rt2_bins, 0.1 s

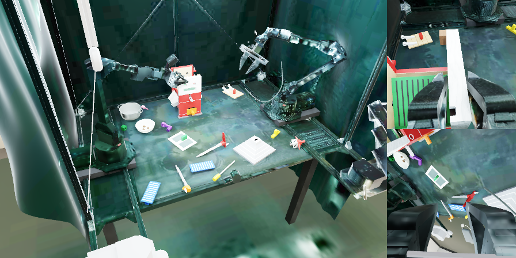R 80 -239 292, -6 59 -80, -49 -72 -50, 33. L 200 30 221, -5 -92 -38, -100 5 0, 18. Camera -1021 484 936, 73 -30 -62, -38 -93 0

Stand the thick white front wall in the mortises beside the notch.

0 128 128 128 128 128 128 103 128 127 129 128 128 128 0
